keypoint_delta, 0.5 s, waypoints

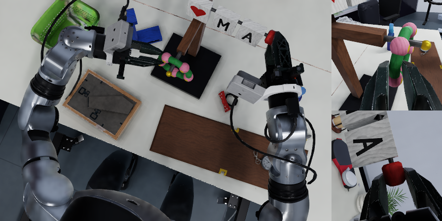R 197 529 230, -4 5 100, 3 -100 5, 24. L -14 613 231, 98 18 -13, -13 0 -99, 14. Camera 833, 0 98 19, 100 0 0

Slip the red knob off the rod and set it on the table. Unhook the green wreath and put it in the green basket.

R531499483499490501499512500 L455480448502513523497512496
